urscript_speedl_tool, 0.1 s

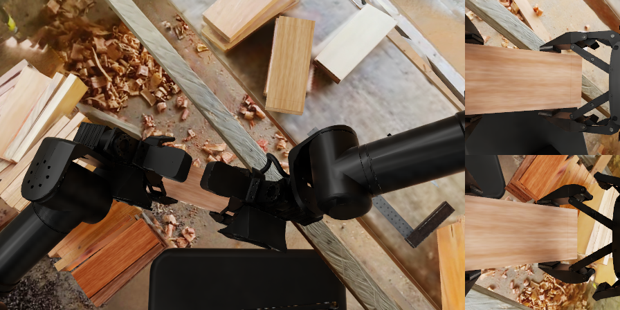R -22 863 112, -55 82 17, 30 0 95, 74. L -108 862 140, 48 86 -15, -31 0 -95, 74. Camera 1119, 0 98 22, 100 0 0

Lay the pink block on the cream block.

speedl(in_tool([0.000, 0.000, 0.000, 0.00, 0.00, 0.00]), a=5) # right
rq_move(174) # right
speedl(in_tool([0.000, 0.000, 0.000, 0.00, 0.00, 0.00]), a=5) # left
rq_move(0) # left
